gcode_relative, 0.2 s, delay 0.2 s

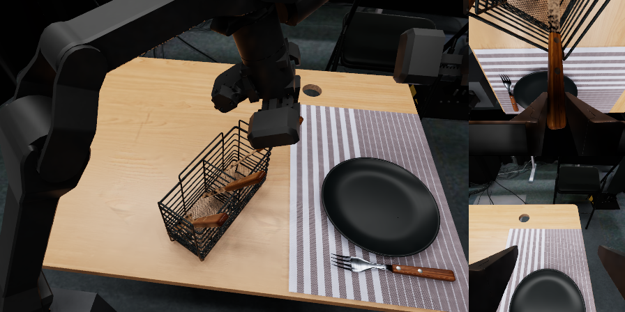R 350 -277 272, 76 2 -65, 1 -100 -2, 86. L 297 -71 185, 0 -35 -94, 100 -2 0, 14. Camera -62 -27 550, 62 7 -78, 11 -99 0

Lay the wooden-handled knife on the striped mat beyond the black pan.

T2 G91 G1 X-1.9 Y-0.4 Z11.5 A-1.5 B-0.5 C0.4 S0.0
